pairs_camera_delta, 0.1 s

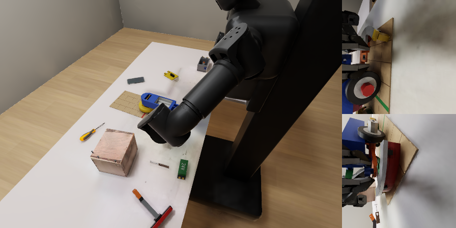R 76 -11 1085, -79 60 15, 37 66 -65, 30. L 17 27 1068, 30 3 95, -91 -27 30, 30. Camera 851, 0 -68 -73

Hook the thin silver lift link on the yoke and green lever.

R: position x=+11 y=-10 z=-1 rotation rx=+0.0 ry=+0.1 rz=+0.0 grip=-1 | L: position x=-5 y=-1 z=-17 rotation rx=+0.1 ry=-0.1 rz=+0.0
